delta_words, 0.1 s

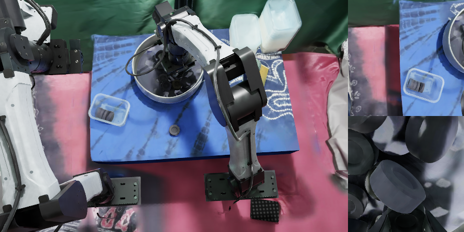R 5 816 405, 1 100 -2, 89 0 45, 30. L -266 563 311, -1 89 46, 100 -1 3, 98. Camera 869, -1 95 30, 100 1 0

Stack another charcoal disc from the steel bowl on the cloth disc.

R left 5 up 40 away 5 tipaway 2 ccw 1 tipleft 1 close 5 L right 0
